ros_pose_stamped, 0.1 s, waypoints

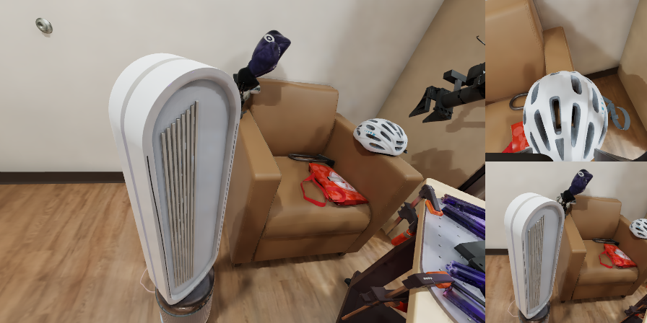R 542 -246 192, 77 -3 -64, -19 -96 -19, 73. Camera -77 674 411, 78 -23 -58, -18 -97 15
pose: {position: {x: 0.5416, y: -0.2464, z: 0.1924}, orientation: {x: -0.895, y: 0.127, z: -0.424, w: 0.045}}
gripper: {position: 0.0733}

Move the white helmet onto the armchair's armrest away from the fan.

pose: {position: {x: 0.5406, y: -0.2508, z: 0.2108}, orientation: {x: -0.888, y: 0.126, z: -0.440, w: 0.039}}
gripper: {position: 0.0740}
